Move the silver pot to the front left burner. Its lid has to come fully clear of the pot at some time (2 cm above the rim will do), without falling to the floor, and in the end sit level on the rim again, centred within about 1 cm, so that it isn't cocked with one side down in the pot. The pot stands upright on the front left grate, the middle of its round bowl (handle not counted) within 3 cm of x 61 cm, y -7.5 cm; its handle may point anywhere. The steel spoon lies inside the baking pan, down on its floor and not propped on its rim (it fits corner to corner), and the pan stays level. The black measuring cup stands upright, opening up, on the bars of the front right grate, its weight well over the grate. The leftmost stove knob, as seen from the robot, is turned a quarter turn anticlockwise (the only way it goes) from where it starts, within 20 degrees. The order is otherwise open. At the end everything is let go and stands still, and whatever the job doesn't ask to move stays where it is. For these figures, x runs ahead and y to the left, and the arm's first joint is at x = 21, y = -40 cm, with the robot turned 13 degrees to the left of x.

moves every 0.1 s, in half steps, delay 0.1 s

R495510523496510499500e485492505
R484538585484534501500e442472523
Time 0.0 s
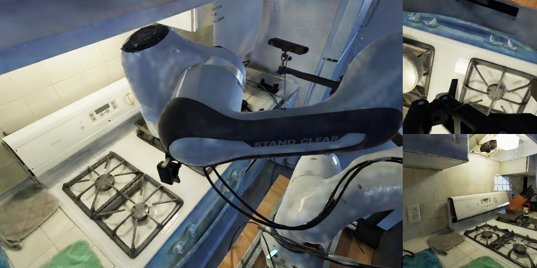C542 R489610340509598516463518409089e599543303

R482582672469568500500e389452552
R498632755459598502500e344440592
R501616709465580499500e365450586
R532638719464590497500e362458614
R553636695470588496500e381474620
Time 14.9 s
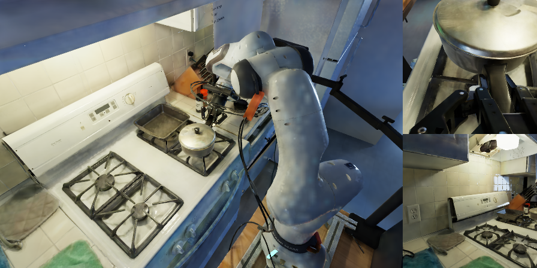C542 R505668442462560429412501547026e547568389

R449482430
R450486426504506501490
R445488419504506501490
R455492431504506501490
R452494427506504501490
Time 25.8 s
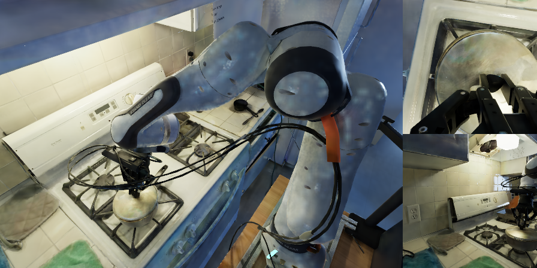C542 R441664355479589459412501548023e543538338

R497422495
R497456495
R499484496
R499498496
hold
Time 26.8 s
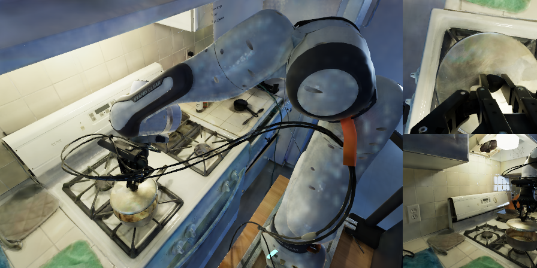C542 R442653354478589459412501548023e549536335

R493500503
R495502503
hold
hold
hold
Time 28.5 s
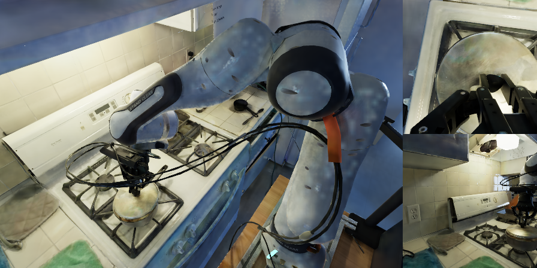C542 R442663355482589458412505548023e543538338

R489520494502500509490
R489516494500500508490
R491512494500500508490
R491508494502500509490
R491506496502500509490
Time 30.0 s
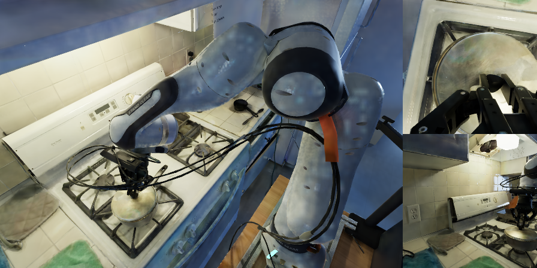C542 R440666354478588459412500548027e542539338

R502498498500500498518
R505470513500500500509
R511444525
R517422536
R526410542
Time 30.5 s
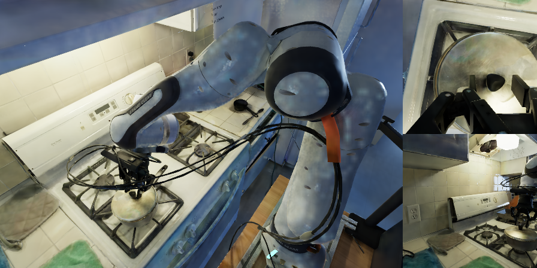C542 R440664355477588459412499548050e543538338

R526428534
R520452523497500493500
R514476513497500493500
R509492508498500491500
R509498508498500491500
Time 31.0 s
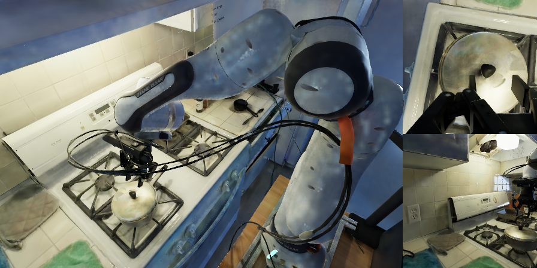C542 R442654359475588459412497548050e549536336

R509498508498500491500
R504496509497500493500
R498494508
R494496507
R495500503
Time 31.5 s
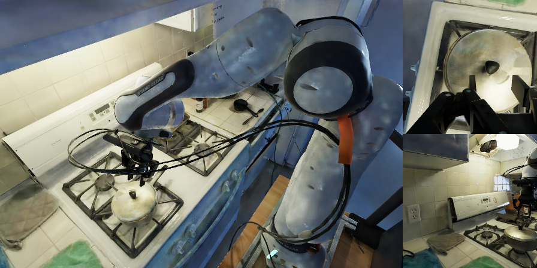C542 R444653359478588459412501548050e550536336

R496504501
R496506499
R498506500
R498504500
hold
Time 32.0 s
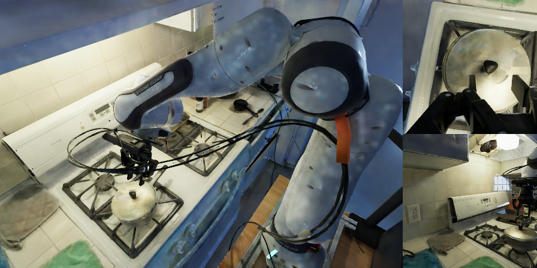C542 R443653360479588458412502548050e549536337

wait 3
R501500506504500503500e502500498
R504504529507498504500e502500502
R509510565513494507500e498502510
R516516610520492510500e496504520
R527526653528488514500e492506529
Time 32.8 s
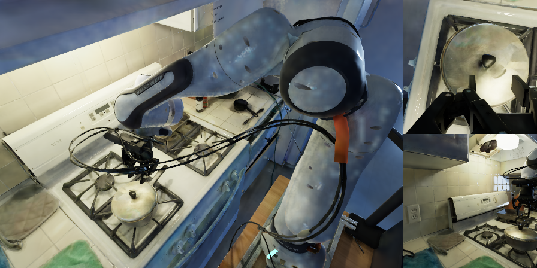C542 R444654364479589461412500547050e549537338

R540534688534482515500e488510538
R557538714538478514500e484512546
R576542733545474511500e485516552
R595542749547470508500e486518556
R620540756551464502500e489520561
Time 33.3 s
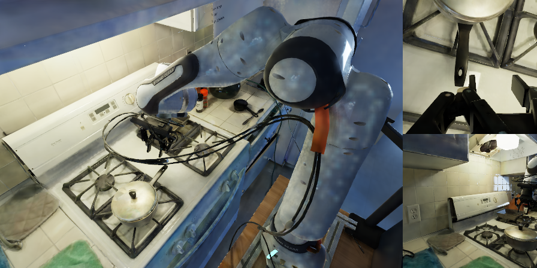C542 R455659401476595478408484535050e548538344

R587530680536472502500e491516545
R603528681539470498500e494516546
R626526690542464493500e500518551
R667526717550458486500e506522559
R633520665535468489500e505518546
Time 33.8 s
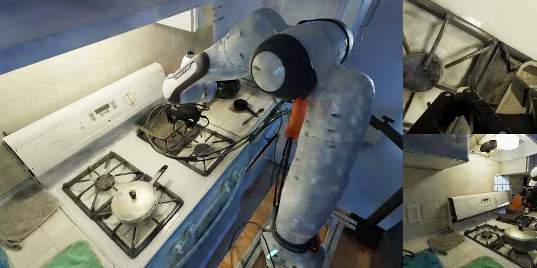C542 R478664439480598500403480513050e547541353

R652520663534466485500e508520549
R665516659535462479500e512520551
R695514670539456471500e517524557
R721514665538454467500e523524558
R726512648534454464500e525526556
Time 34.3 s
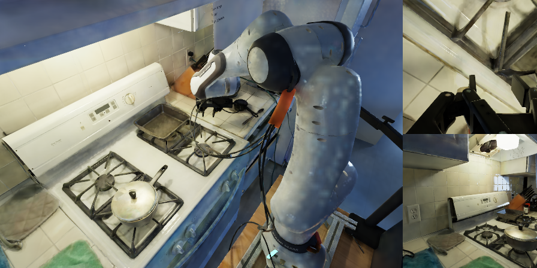C542 R513667471491598518401493489050e550544363

R713510624528456465500e526524552
R691506601523458466500e525524546
R664504584519462469500e524522540
R635500565514466472500e520518533
R602500550511472478500e515514526
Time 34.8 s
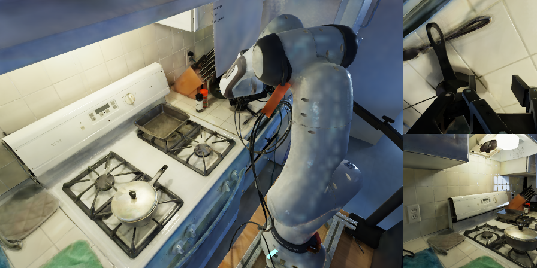C542 R553669491506595532407517467050e556548371

R566498536510480484500e510510519
R532498525508486489500e504506511
R509498516507490495500
R499498512505492497500
R498496510504494499500
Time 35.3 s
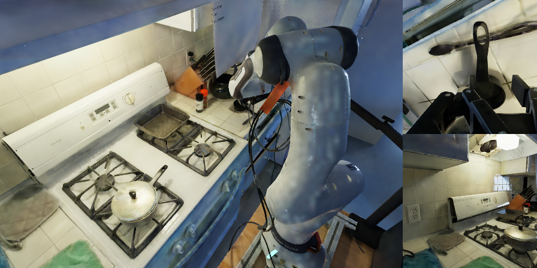C542 R564669495511593534412525460050e558550374

R498496510504494499500
R498496508504494499500
R499498506504494499500
hold
hold
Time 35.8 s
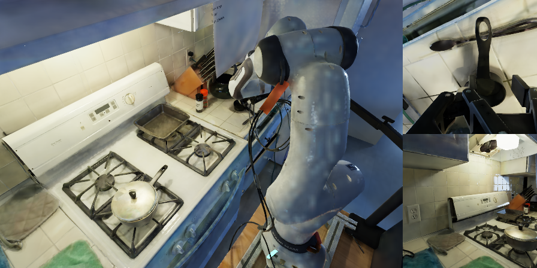C542 R564668497511593536413527458050e558550374

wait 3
R501500496
R501500496
R499500496
R499500496
R497500495
R498498498
hold
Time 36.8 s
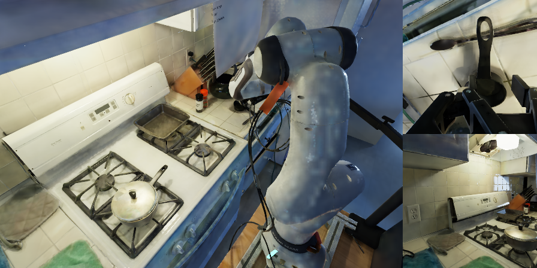C542 R564669497511592537413527458050e558550374

hold
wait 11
R504528509496502499500
R508550520495502497500
R510568529493504496500
R509562533495504497500
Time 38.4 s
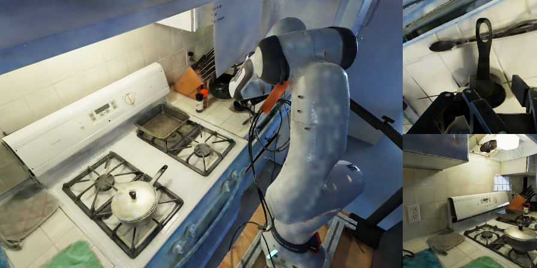C542 R564669496511592537413527458050e558550375

R508560540495504495500
R505552544496504497500
R503548544
R504544540496504497500
R504540538
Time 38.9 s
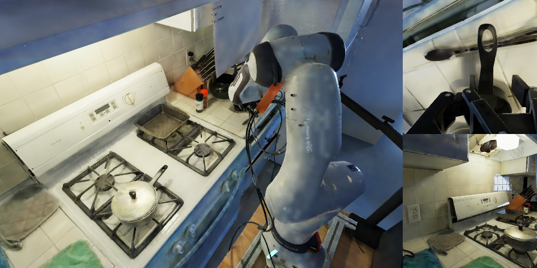C542 R566679499513593533414527458049e557555381

R503536533
R502534531
R500532531496504497500
R500532529
R501528527
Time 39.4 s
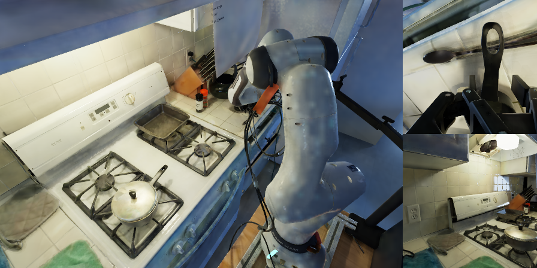C542 R567683501514593533414528457049e556559384

R501524525
R499518522
R500514520
R498514518
R499514516
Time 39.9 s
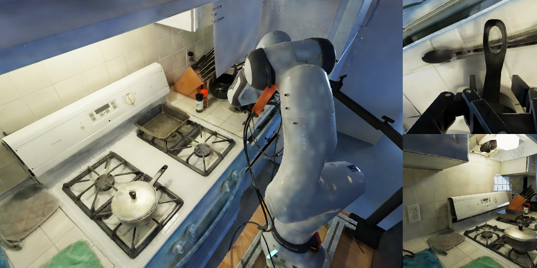C542 R567684502515593532414528457049e555561386

R499514516
R499510512
R500506508
hold
hold
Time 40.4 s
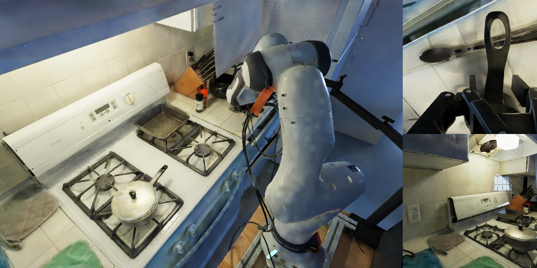C542 R567686505515594531414528458049e555563387

R503496496
R503496496
R501496494
R499496494
R499496496
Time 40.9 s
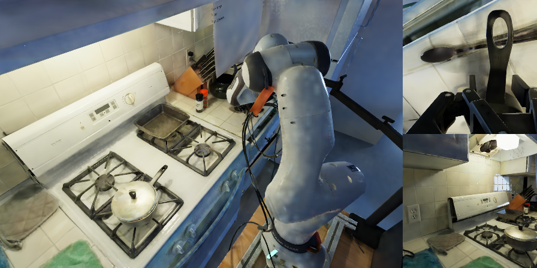C542 R567686505515594531413528459049e555563388

R497496495
R497496495500500500460
R499496494500500500460
R499498494500500500460
R501498494500500500463
R501498494500500500473
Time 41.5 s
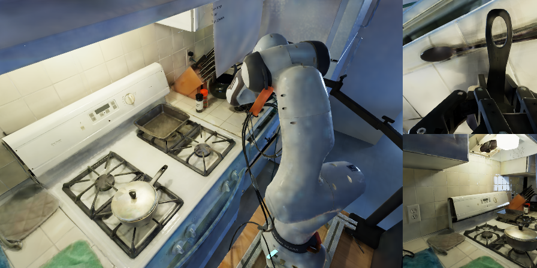C542 R567686505516594532413528459028e554563388

R499498494500500502478
R499498494500500502478
R499498496500500502478
hold
hold
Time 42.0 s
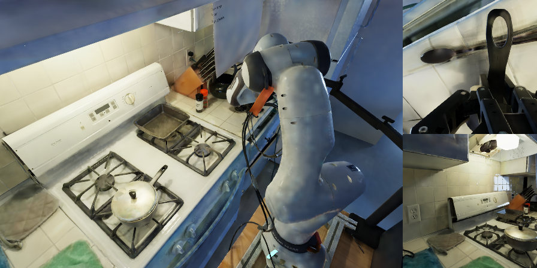C542 R567686504516594531413528459023e554563387

hold
hold
R491458494500494500490
R484414488500488500490
R469388465500482500490
R455376440498478500490
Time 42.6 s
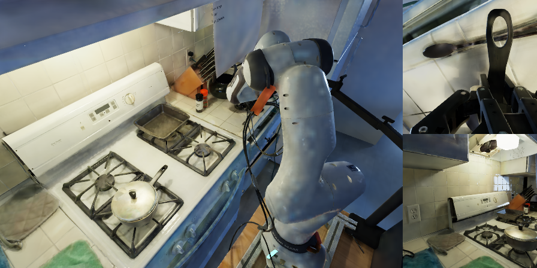C542 R566681504514594532414528458023e555560385

R448408416498478498490
R445444401496480497490
R450474398497482495490
R453492400499484496490
R456496407501486496490
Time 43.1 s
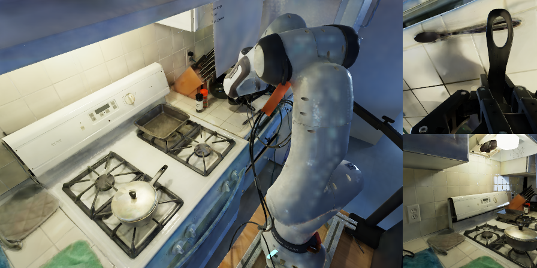C542 R555667491510594532419526448023e557547370

R457496413503488496490
R456494417505488497490
R456490419507488497490
R455490421506488499490
R453488421506488499490
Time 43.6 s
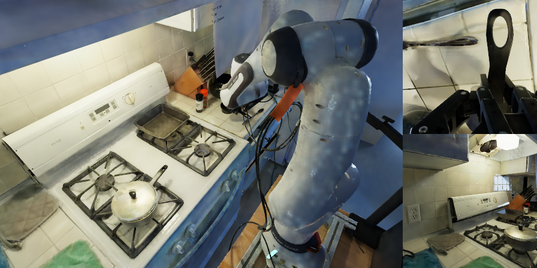C542 R545667474509595531423526441022e558541360

R453488423506488499490
R452488425508488500490
R452488425508490502490
R451488424506490501490
R451488424505490503490
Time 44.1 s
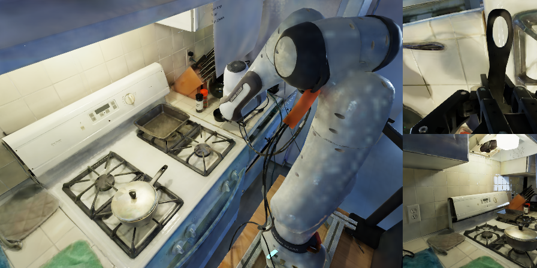C542 R537667460507595532428527436022e561538351

R450486426505488503490
R448486426505488503490
R446486425506488501490
R444490425506488501490
R446494427506488501490
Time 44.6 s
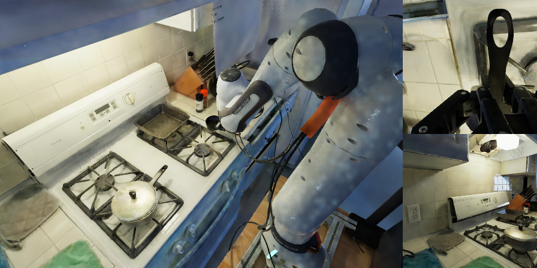C542 R526667443504594532433527431022e565535342

R450496434506488501490
R463494451504492501490
R474506470504494503490
R481516486504496503490
R485522495
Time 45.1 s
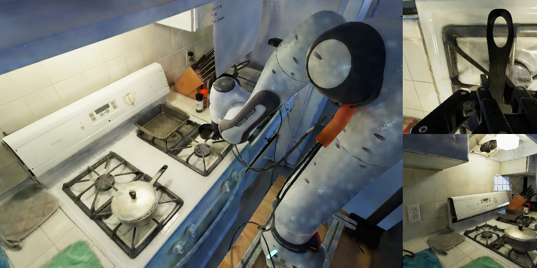C542 R519668430502594533437527427022e568534337

R484526499506498501490
R483526505
R484526509
R485524511
R485524513
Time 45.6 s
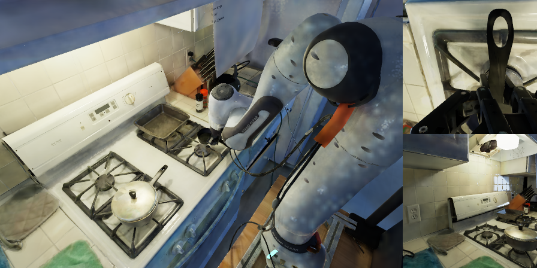C542 R518671427503594534437528427022e567534338

R487524514
R487522516
R488516516
R490512518
R490508520
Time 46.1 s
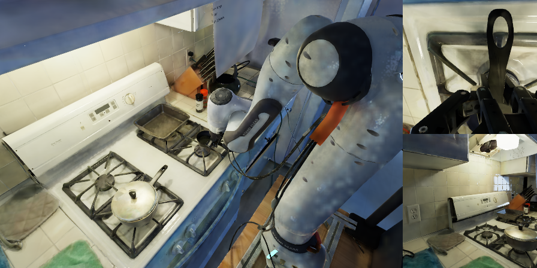C542 R517674425503594534437528427022e565534340

R491506523
R491506523
R491506523
R492506521
R492504519
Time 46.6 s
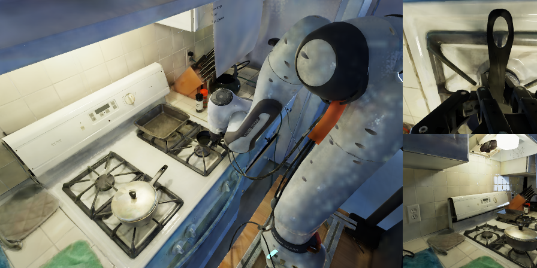C542 R517675426502594534437528427022e565534340

R493502513
R496500507
hold
hold
R502496498
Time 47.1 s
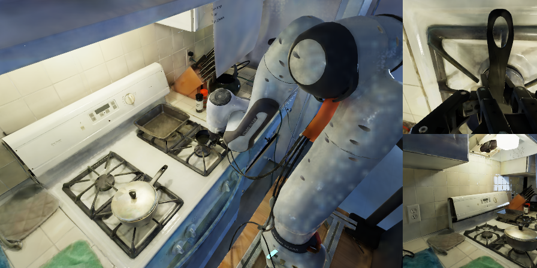C542 R516675428502594535437528427022e563535343

R502496498
R502496498
R502496498
R502496498
R500496498
R500496498
R500496498
R500496498
R501498496
R503498496
R503500496
R503500496
R503500496
R503502495
R501512496
R498524500
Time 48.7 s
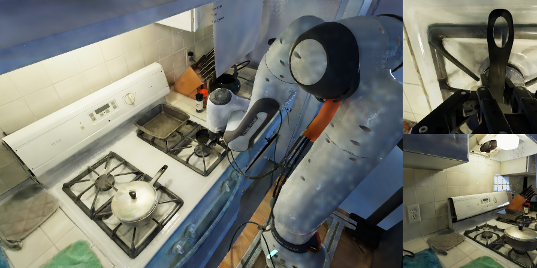C542 R516675428501594535437528427022e563535342

R498530502
R497538504
R497536505
R494532509
R494524511500500502527
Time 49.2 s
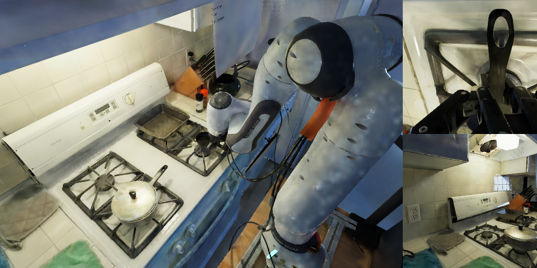C542 R517678427502594535438529427022e562535344

R491516514500500502527
R492514517500500502527
R492512517500500502519
R500476510500500502509
R510438502
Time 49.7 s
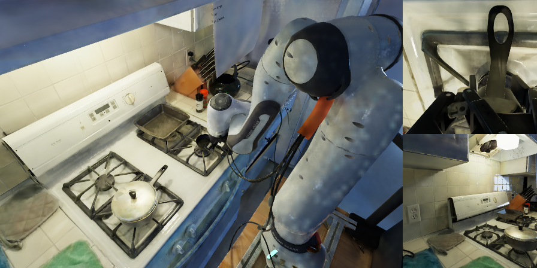C542 R516679427502594535438528427049e562535344

R518402492
R529374478
R526398465
R517434457
R513470458
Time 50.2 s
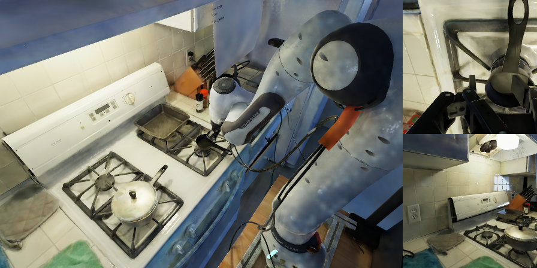C542 R518664430501593537436529428050e569534334

R510494463494496499500
R506502471494498499500
R505504477495498497500
R504500482
R502496488
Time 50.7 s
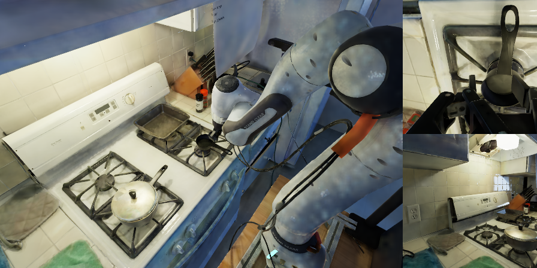C542 R519662426501593536437528427050e574533329

R501494494
R500496498
hold
hold
hold
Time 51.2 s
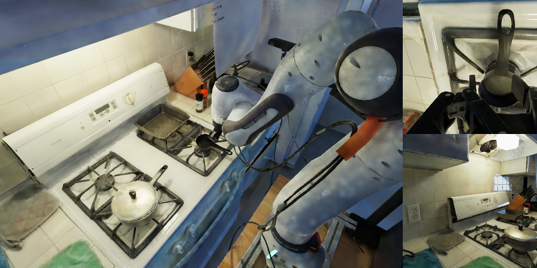C542 R520662425501594535438528427050e575533328

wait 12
R502502511500506502500e494500507
R511500535499520504500e486500519
R526498569498540508500e471500539
R544496611499564512500e456504562
R563500646501586515500e441508586
R584508675503602517500e430516610
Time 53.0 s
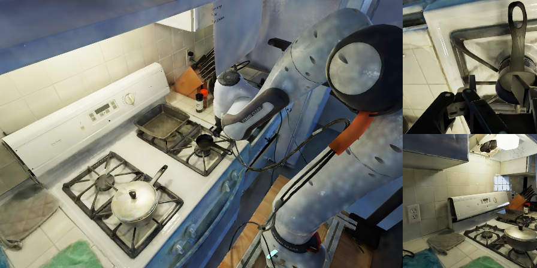C542 R524661433503594534423524441050e572534332

R601518691502614519500e424526629
R615528700504622519500e425538644
R628534699507626518500e430550651
R634540692511624517500e440560651
R633544675511616515500e449568645
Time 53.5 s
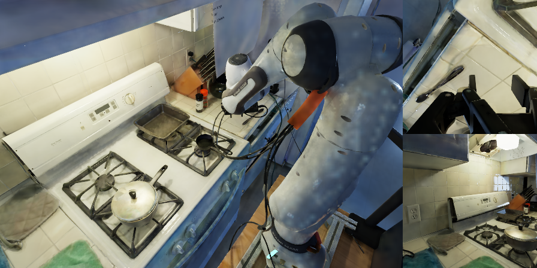C542 R545662464514595530401512508050e563538351

R625546655512606513500e462570633
R611542632512592511500e472568615
R590536605511574508500e481560592
R562526574507552506500e488546565
R533514546504532503500e494530540
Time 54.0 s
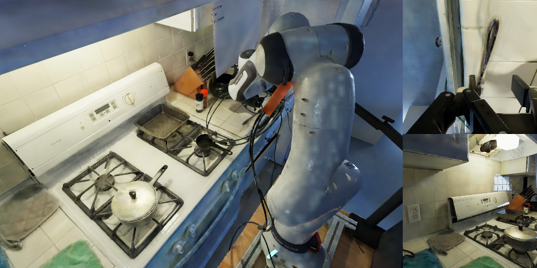C542 R567669487523594525422502562050e557547370

R513504527502518502500
R503498515502510500500
R502496509502508502500
R501498506
R501498504
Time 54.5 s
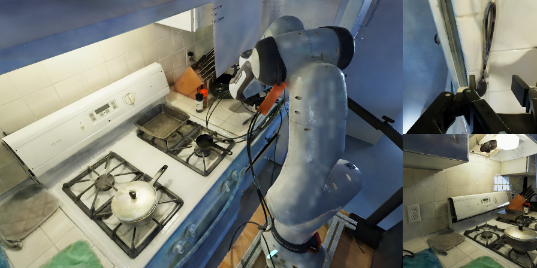C542 R570671491524594525428500569050e556550374

R501498504
hold
hold
hold
hold
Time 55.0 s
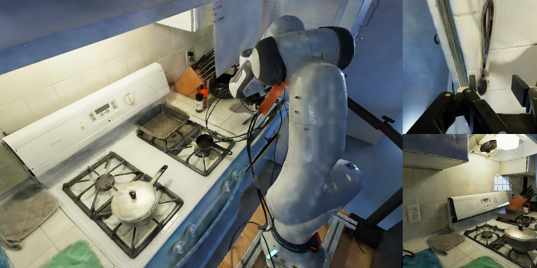C542 R570670492524594524429500571050e556550375

hold
hold
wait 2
R509528506500500500493
R516554513500500500493
R521572519500500498495
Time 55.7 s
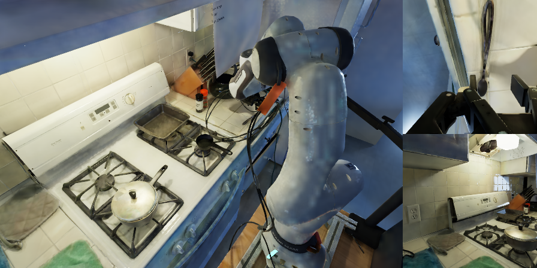C542 R570672492524594524430500571045e556551376

R518564522
R515558526
R511548527
R509540524
R507534524
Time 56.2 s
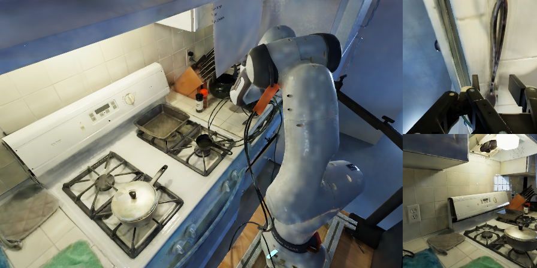C542 R573683493525594522430502572043e555557382

R506528520
R506524520
R505520517
R505518517
R505518515504496501500
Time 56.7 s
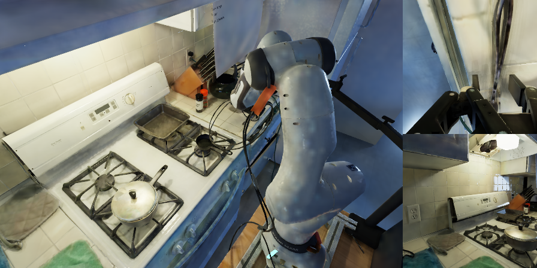C542 R575688495526594522431502572043e555560385

R503516515
R501510513
R501504513504496501500
R499500512504496501500
R500500510504496501500
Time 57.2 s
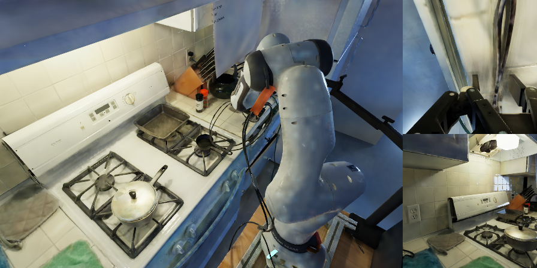C542 R576690496526594522431502573043e555562387

R498500508504496501500
R499500506
hold
hold
hold
